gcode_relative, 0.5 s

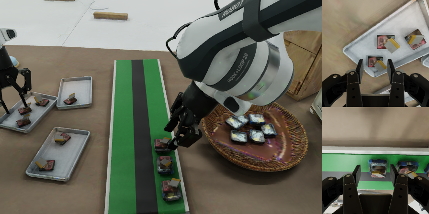R 418 -60 59, -4 43 -90, -99 -11 -1, 55. L 532 369 49, -19 -16 -97, 63 -78 0, 44. Camera 6 -17 516, 75 -3 -66, -1 -100 3

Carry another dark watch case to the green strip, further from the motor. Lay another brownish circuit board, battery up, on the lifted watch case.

T1 G91 G1 X28.6 Y-54.1 Z24.9 A-0.2 B0.1 C8.7 S55.6
T2 G91 G1 X0.0 Y0.0 Z0.0 A0.0 B0.0 C0.0 S44.0
